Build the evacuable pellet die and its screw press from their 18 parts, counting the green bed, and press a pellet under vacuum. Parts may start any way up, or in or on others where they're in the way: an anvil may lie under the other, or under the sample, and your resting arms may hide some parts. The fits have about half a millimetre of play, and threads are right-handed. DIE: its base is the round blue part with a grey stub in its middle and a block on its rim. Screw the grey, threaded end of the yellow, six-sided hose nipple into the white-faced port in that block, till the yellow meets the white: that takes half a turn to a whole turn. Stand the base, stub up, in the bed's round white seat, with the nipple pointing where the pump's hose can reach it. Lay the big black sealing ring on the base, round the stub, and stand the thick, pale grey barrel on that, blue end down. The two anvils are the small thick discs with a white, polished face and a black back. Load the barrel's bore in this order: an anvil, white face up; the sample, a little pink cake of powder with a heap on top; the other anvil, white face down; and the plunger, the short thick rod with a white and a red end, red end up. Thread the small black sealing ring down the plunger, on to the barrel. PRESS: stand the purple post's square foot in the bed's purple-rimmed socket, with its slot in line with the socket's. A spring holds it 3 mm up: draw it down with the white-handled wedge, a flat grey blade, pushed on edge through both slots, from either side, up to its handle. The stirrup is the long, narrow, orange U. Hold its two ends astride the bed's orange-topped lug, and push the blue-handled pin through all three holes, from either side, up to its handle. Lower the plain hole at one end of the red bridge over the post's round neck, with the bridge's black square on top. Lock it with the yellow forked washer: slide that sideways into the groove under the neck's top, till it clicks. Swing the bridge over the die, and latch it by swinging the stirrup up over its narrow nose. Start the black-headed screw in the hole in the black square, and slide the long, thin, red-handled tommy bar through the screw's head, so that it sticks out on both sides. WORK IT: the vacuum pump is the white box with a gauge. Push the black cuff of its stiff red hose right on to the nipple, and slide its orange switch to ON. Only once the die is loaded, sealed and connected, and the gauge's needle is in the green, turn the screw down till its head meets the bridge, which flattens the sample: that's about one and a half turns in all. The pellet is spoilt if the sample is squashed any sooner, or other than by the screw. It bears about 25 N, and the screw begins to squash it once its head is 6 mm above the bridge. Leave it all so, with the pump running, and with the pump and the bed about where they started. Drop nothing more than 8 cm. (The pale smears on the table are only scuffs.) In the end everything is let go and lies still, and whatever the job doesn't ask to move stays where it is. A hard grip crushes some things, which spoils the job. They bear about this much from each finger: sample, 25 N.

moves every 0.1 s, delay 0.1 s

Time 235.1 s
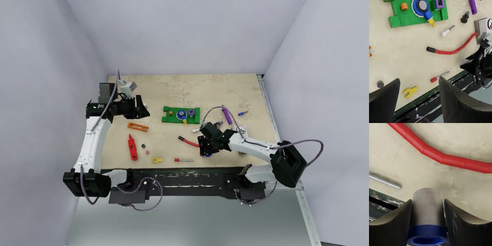C561 R520728333466590525592527528044 L451673364557566549582450471055

R464465534518500526490 L540480496484502483500
R463460535519499527490 L542480494482502483500
R466461531518499525490 L536481494484502486500
R466454533520499526490 L540481492482502485500
R466449534522499528490 L541480490480502485500
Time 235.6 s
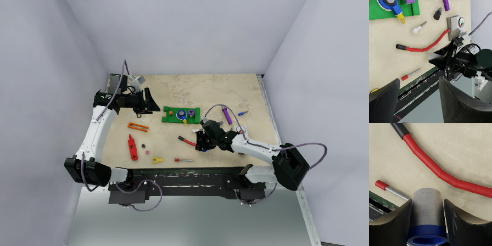C561 R513723340451579537587539531044 L464668364568563537572434480055

R470452530520499525490 L535482491483502487500
R470445532522499526490 L539481490481503487500
R470439532523498528490 L540481488478503488500
R473443528521498525490 L535482489482503490500
R475437527523498527490 L537482486480503490500
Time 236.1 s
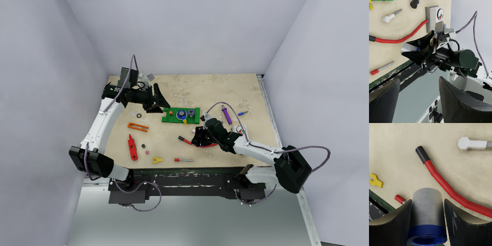C561 R508716347439563547579549536044 L479663364577559522562422493055

R476431526525498528490 L538482484477503490500
R479436523523498525490 L532483486480503491500
R481427523525498527490 L534484485479503492500
R482421522528498528490 L533485484478503493500
R485429518524498525490 L526486485483503494500
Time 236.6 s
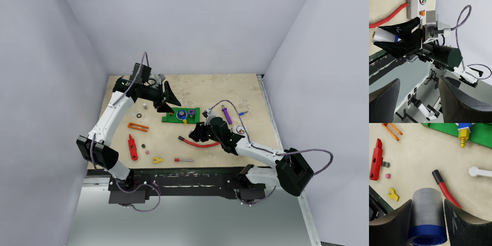C561 R505707353430545556571555544044 L490659361582557509556418509055

R488423516527498526490 L526489486485503494500
R490417514529497528490 L524493486485503495500
R492425511525497524490 L519493489489502496500
R495418508528497526490 L519496492492503497500
R495427505524497522490 L513495495496502497500
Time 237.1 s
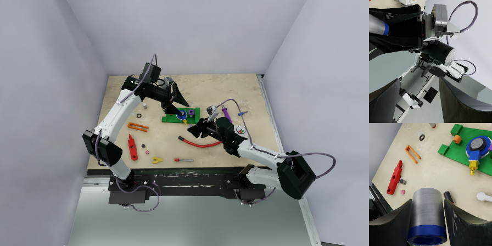C561 R503695357425524561562558553044 L498659357584555499554418520055

R499421503527497524490 L514496496498502497500
R499430502523498520490 L512495496499502497500
R502425499526498522490 L513498496499502497500
R504423497527498522490 L512500497499502498500
R504428496525498521490 L510502498498502498500
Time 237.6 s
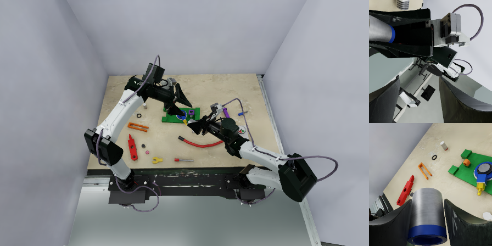C561 R503685358423506563554557562044 L501658357585553498552417520055

R506428495525498520490 L510504497498502499500
R506431493524498519490 L509505498
R507437492522497518490 L508505497
R507439491521498517490 L508505497
R507442491520498516490 L507506497
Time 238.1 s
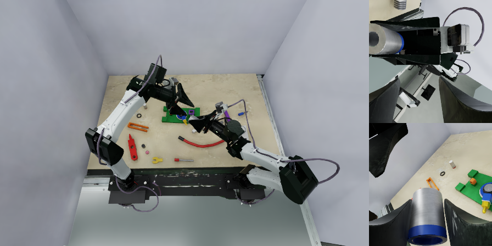C561 R504677358423490563549554568044 L502658357585552498552417520055

R507445490519498515490 L507507497
R507446490519498514490 L506507497
R508447490518498514490 L505507498
R507451490517498513490 L504506498
R508452490517498512490 L504507498
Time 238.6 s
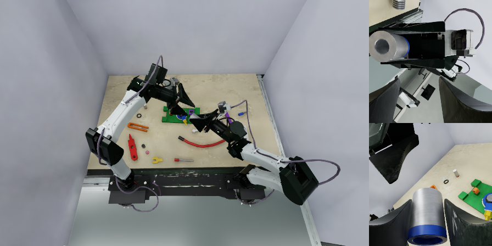C561 R505672357423483562546552572044 L503658357585552498551417520055

R507454490516498512490 L504507498
R508454490516499512490 L504506498
R507454490516499512490 L504506498
R507456490515499511490 L504507497
R506457490514498511490 L504506497
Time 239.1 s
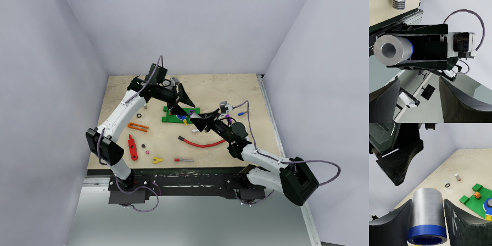C561 R506670357423480561545551573044 L503658357585552498551417520055

R506459491514498511490 L504506497
R506460491514498510490 L504506497
R506461491513499510490 L503506497
R506462492513499510490 L503506497
R506462492513499510490 L504506497
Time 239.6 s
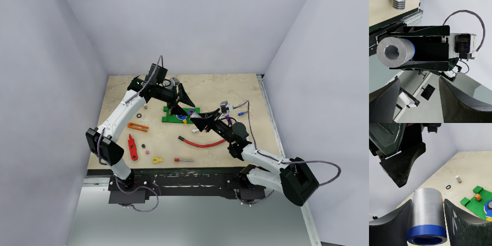C561 R506670357423478560544551574044 L503658357585552498551417520055

R505462491513498510490 L503506497
R505462491513498510490 L503506497
R505462491513498509490 L504506497
R505463492512499509490 L503506497
R505463492512499509490 L503506497
R505463492512499509490 L503506497
R505463492512499509490 L503506497
R505463492512498509490 L504506497
R505464492512499509490 L503505498
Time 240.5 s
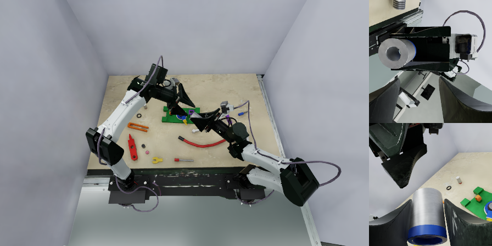C561 R506668356424477560544550575044 L503658357585552497552417520055

R504467493511499509490 L503503499
R504468494511499508490 L502502500
R504468494511499508490 L502502499
R504469494510499508490 L501501499
R504469494510499508490 L501501499
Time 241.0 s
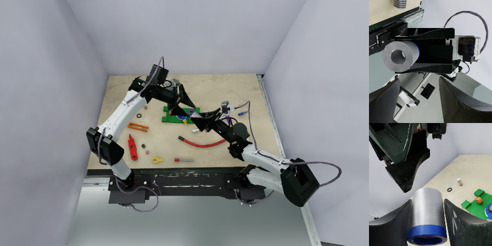C561 R506668356424475560543549575044 L504659356585552496552417521055

R504470494510499508490 L501501499
R504470494510499508490
R504470494510499508490
R504470494510499508490
R504470494510499508490
R504472494509499507490
R504474495509499506490
R504475495508500506490
R504476496508500506490
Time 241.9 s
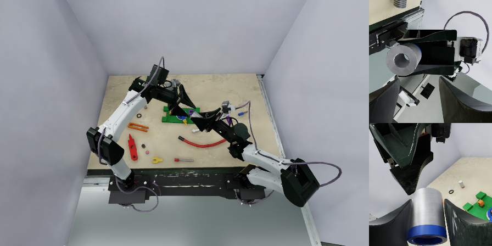C561 R506666355423473558542549577044 L504659356585553496552417521055

R504476496508500506490
R504477496508500506490
R504477496508500506490
R504477496508500506490
R504477496508500506490
R504477496508500506490
R503479497507500505490
R503482497506500504490
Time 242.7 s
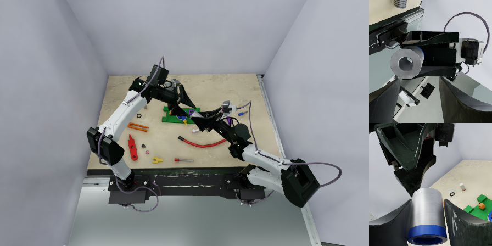C561 R507663355424469557540547579044 L504659356585553496552417521055

R502488498504500503490
R501492499502500502490
R500494500
R500495500
R500495500
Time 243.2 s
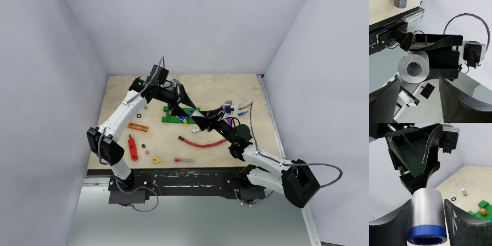C561 R507661354425466556539546580044 L504659356585552496552417521055

R500495500
R500495500
R500495500
R500495500
R500495500
R500495500
R500495500
R500496501
R500496501
R500496501
R500497501
R500497501
R500497501
R500497501
R500497501
R500497501
R500497501
R500497501
R500497501
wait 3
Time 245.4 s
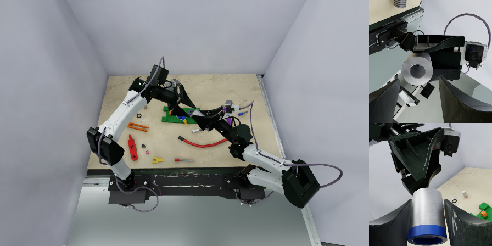C561 R507660354425465556539545580044 L504659356585552496552417521055

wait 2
L504503499499501500500
L507505498
L508506498499502500500
L508507498
L507505500499502500500
L505504500
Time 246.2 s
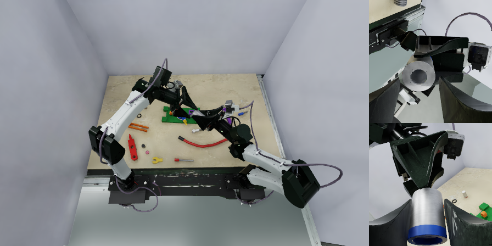C561 R507660354425465556539545580044 L506661355585553493553418521055

L505503500
L505501500
L505500499500501500500
L504501499
L503502500
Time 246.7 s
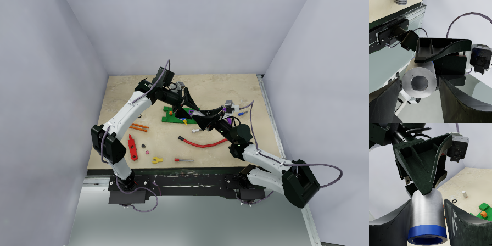C561 R507660354425465556539545580044 L508663355584553491553418521055

hold
L500498500
L500498501
L500498501
L500498501
L500498501
L500498501
L500498501
L500498501
L500498501
L500498501
L500498501
L501499501502500499500
L503499500503501498500
L503499500504501497500
L504500499503501497500
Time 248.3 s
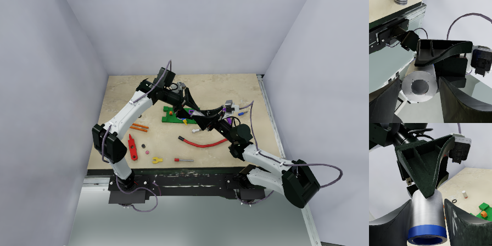C561 R507660354425465556539545580044 L509663355585552491553417520055

L502502498503501497500
L501502497
L500500496
L500497496
L499497495
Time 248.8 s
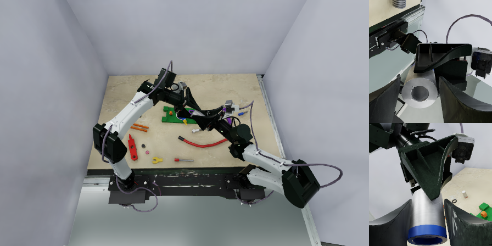C561 R507660354425465556539545580044 L510664356586551492552416518055

L499497495
L498498495
L498498495
L498498495
L498498495
L498498495
L498498495
L498497495
L498496495
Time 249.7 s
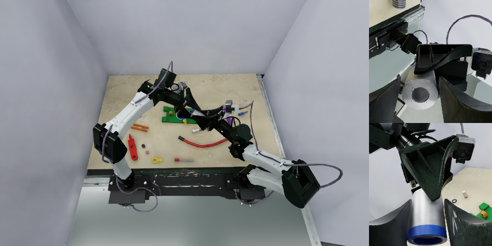C561 R507660354425465556539546580044 L510665356586551492552416518055

L499494496
L499494496
L499495497
L499495497
L499495497
L499495497
L499496497
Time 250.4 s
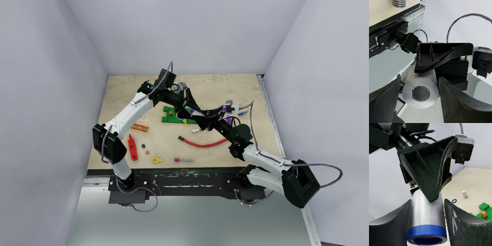C561 R507660354425465556539546580044 L510664355586551492551416518055

L499497498
hold
hold
L500502501
L500502501
L500502501
L500502501
L500502501
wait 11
L500501501500500500476
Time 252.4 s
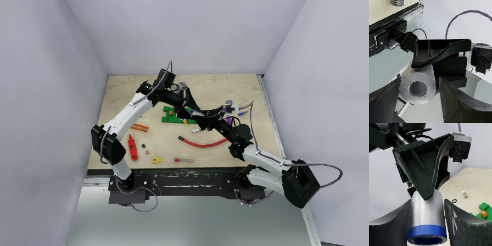C561 R507660354425465556539546580044 L510663354586550492551415517055

L500501501500500500476
L500501501500500500483
L500500501500500500488
L501500500500500500488
L501500500500500500488
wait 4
R500501499500500500514
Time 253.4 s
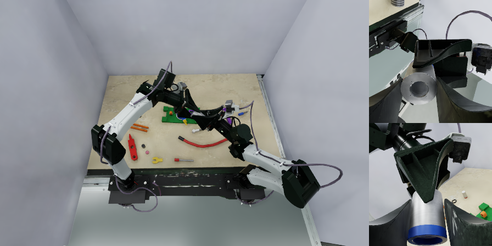C561 R507660355425465556539546580044 L510663354586550492551416517044

R500500500500500500512
R500500500500500500511
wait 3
R510504493501499500500
R521507487501499501500
R531513478502499501500
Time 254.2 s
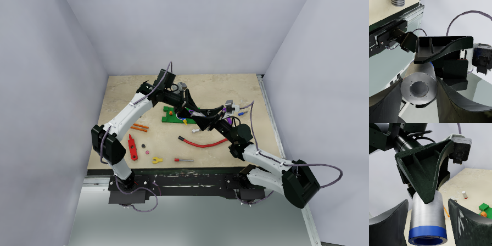C561 R509659354425464556539545581056 L510664354586550492551416517044

R535521472501498501500
R522521478500497500500
R516526496496500495500
R513531512493504491500
R512536529489509486500
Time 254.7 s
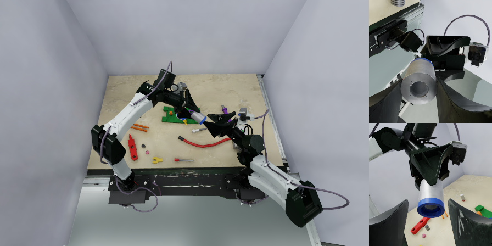C561 R520660348427459555540541582056 L510664354586550492551416517044

R510537540486512484500
R504532537487510484500
R506533545487513483500 L500496497
R511539549485515481500 L502494492499503498490
R512541544486515482500 L501493492498503498490
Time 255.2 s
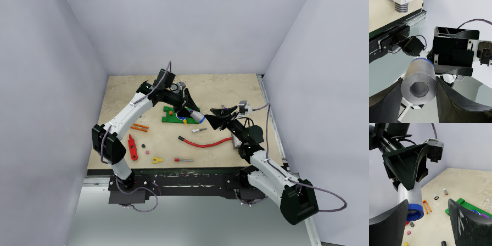C561 R523663361430472566554541574056 L510665356585552494553417517044

R514542542485514481500 L500493495498502497490
R517536540487514481500 L499494497
R518525536491513484500 L498495498
R521527536490513483500 L498495499
R523533535489513481500 L498495499
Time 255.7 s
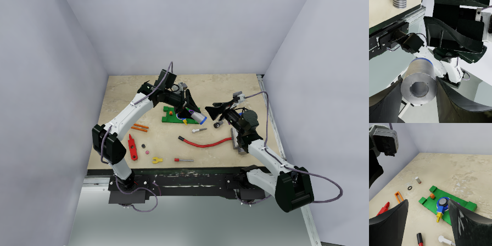C561 R527674376437495578570539559056 L511665355585551493552416517044

R521530531490511483500 L498495499
R524532531489511481500 L496501505504503501490
R526534530488511480500 L494507511508505504490
R524530525489510482500 L493508513509505504490
R527532524488509481500 L489515518513507507490
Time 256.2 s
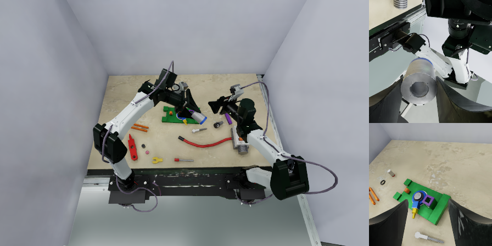C561 R534681388448515584583531546056 L511665356585552491553416512044

R530536523487509480500 L485521521516508510490
R528531520488508482500 L485518521516507510490
R531534519487507481500 L483523525518507512490
R533536516486506480500 L481526525519507513490
R529531513488505483500 L482522522517506512490
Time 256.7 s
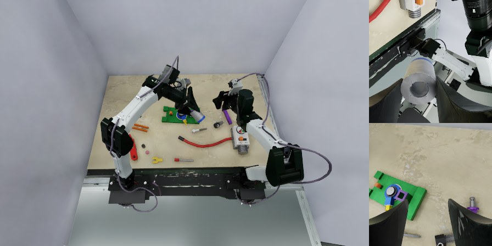C561 R543690397459534585591520536056 L510671362580560492559420492044

R531532511486505482500 L480526526519507513490
R531534508485504482500 L478528528521508515490
R532531508485504482500 L478530533523509516490
R531530505486503483500 L476533535525510517490
R526528499487502485500 L475534536525510518490
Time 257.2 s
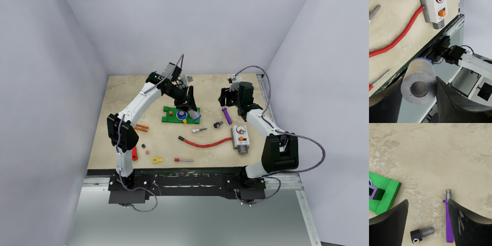C561 R552698403471551581595509529056 L507680371572570498566432468044

R522523497489501487500 L473533537526511518490
R518519497491501490500 L474531538527511518490
R516516497492501491500 L474530539527511518490
R514514497493501493500 L474530541528511518490
R512512497494500493500 L475530543529511518490
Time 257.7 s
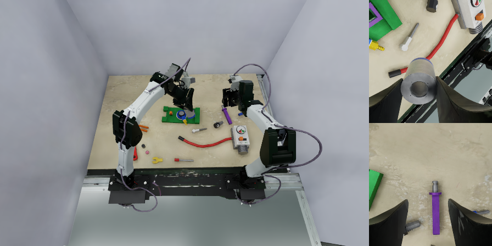C561 R557703404477560576596502528056 L502691380560579508568454443044

R511510497495500494500 L475532544529511518490
R510510497495500494500 L474536543528511519490
R509508497496500495500 L474535543526510518490
R507508497496501496500 L475532542526509518490
R506507497496501497500 L479522535520506514490
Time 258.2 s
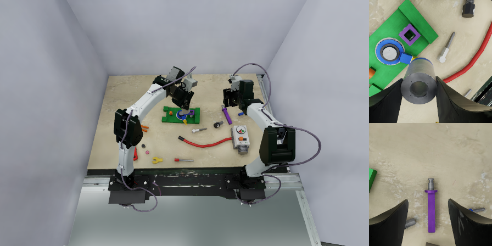C561 R559704404478562575596500528056 L497702391551583523562483424044

R506506497497501497500 L482521530517504512490
R505506497497500497500 L483519526513502510490
R505506497497500497500 L484519522511501509490
R505506497497500497500 L484520518507500508490
R505506497497500497500 L485519516506499507490
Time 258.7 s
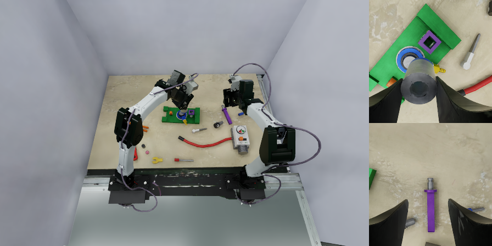C561 R559704404478563575596500528056 L496708396547583529558496419044

R505506497497501497500 L486517514505498507490
R505506497497501497500 L486517512504498507490
R505506497497501498500 L486516512503498507490
R504505497498500498500 L485514512503498506490
R504504498 L485513510503498506490
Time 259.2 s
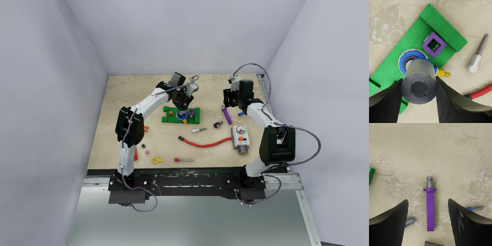C561 R559705404479564574596500527056 L496712397546584529557497418044

R504504498 L485513509503498506490
R503504498 L486512509502498506490
R503504498 L486511510502497506490
R503504498 L486510510502497506490
R502504498 L486507509503497506490
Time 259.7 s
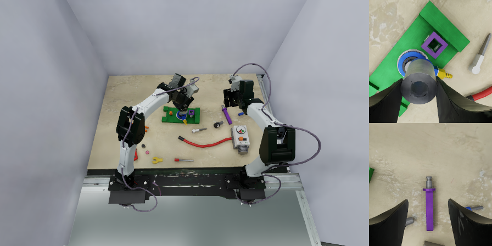C561 R560705404479564574596499527056 L496715397546584528557497418044

R502504498 L486504510504497505490
R502504498 L486503510504497505490
R502504498 L485503510504497505490
R502504498 L485504509503497505490
R502504498 L485504509503497506490
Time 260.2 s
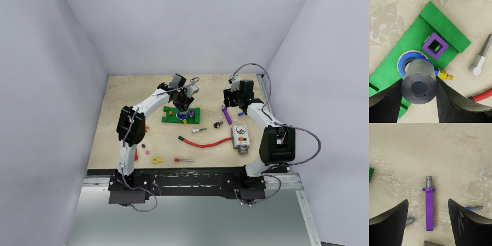C561 R560705403479564574596499528056 L496715398546584529557497418044

R502503498 L485504508503497506490
R502502499 L485504508503497506490
R502501499 L484504508503497506490
R502501500 L484504509503497505490
L484504509503497505490
L484504508503497505490
L485504508503497505490
L485504507503497506490
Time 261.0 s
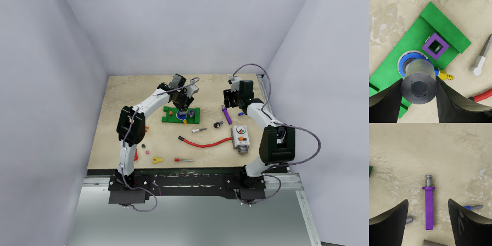C561 R560706403480565573596499528056 L496715398546584529557497418044

L486503508503497505490
L485503508503497505490
L485503509503497505490
L485503508503497505490
L486503508503497505490
L485503508503497505490
L485503508503497505490
L485503508503497505490
L486503508503497505490
L486503508503497505490
L487502507503498505490
L488502507502498505490
